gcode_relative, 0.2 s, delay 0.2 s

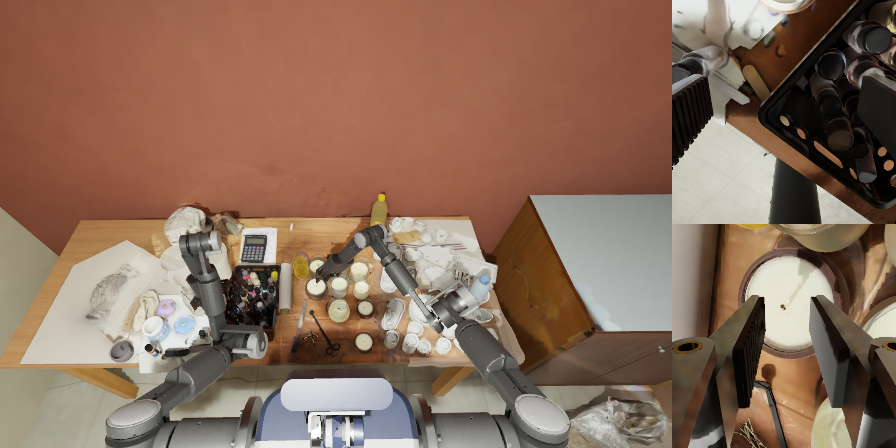R 584 48 102, 9 41 -91, 24 -89 -38, 25. L 450 410 172, -7 0 -100, 65 -76 -5, 74. Camera -68 1 1277, 62 -1 -79, -2 -100 0

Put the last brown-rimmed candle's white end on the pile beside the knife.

T1 G91 G1 X-1.1 Y9.7 Z-14.1 A0.0 B0.0 C0.0 S26.0
